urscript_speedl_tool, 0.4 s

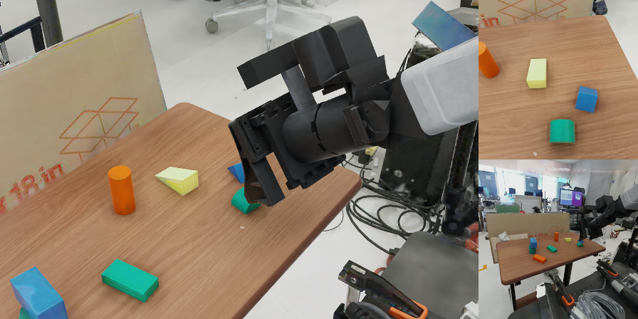R 42 459 559, -53 63 57, 73 -1 68, 69. Camera 526, 0 60 80, 100 0 0

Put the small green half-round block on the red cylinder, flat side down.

speedl(in_tool([-0.003, 0.001, 0.002, 0.00, 0.00, 0.00]), a=5)
rq_move(19)
